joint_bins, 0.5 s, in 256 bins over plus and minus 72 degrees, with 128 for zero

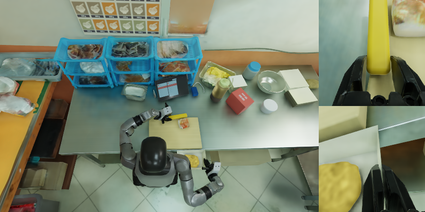R joints 49 -18 -48 -2 41 11 70, 54 -323 -7, 88 21 -43, 8 -95 -31, 2. L joints -80 26 -58 15 -56 46 -25, 321 -100 52, 14 -74 -65, -98 -20 1, 27. Camera -166 -6 1124, 47 -1 -88, 2 -100 2

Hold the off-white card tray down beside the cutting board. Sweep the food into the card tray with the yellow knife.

131 127 128 123 129 133 125 0 137 127 133 96 114 144 155 0
